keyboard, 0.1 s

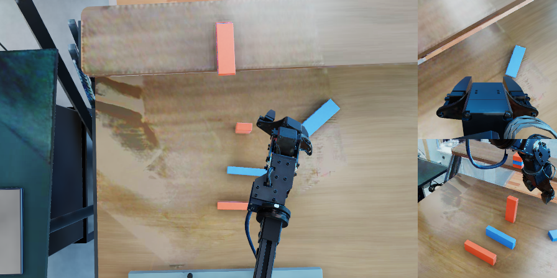R 108 711 60, 16 88 45, 89 7 -46, 55. Camera 845, -4 100 5, 100 4 0

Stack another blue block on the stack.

> d7 f9 s2 k2 e2 j1
